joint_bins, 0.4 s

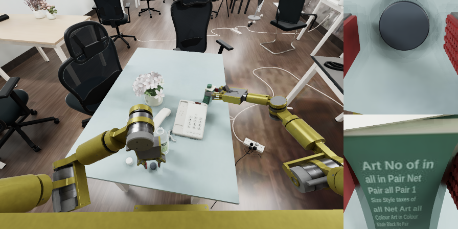R joints -59 79 -107 54 -94 42 -78, 739 -231 99, 62 69 -36, 74 -67 0, 43. L joints -118 -106 161 -99 -25 122 -90, 323 84 32, 0 1 -100, 11 -99 -1, 50. Torso joints 187. Base. Head 0 50. Camera 63 2 685, 65 -1 -76, -1 -100 0

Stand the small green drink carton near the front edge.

130 122 124 139 123 129 145 107 126 123 123 124 127 139 127 158 128 128 128 128 128 128
